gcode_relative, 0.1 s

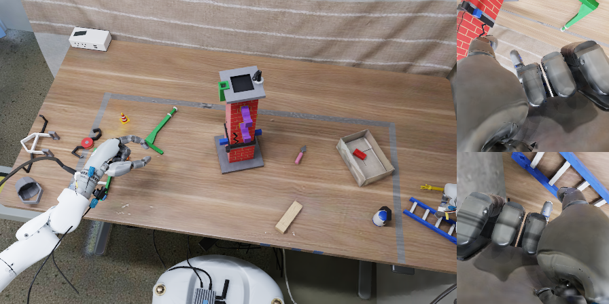R 480 -640 55, -17 -17 -97, -84 54 6, 16, tips -46 -149 231, -44 -172 231, -20 -143 134, 1 -143 131, 21 -149 124. L 506 223 181, 32 -76 -57, 93 37 3, 25, tips -64 148 218, -64 181 219, -32 149 122, -11 151 120, 9 156 112. Camera 32 -62 1116, 47 6 -88, 12 -99 0

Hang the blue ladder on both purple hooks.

T1 G91 G1 X2.5 Y0.3 Z-0.1 A-0.7 B-0.3 C0.8 S15.2
T2 G91 G1 X0.0 Y0.0 Z0.0 A0.0 B0.0 C0.0 S27.3
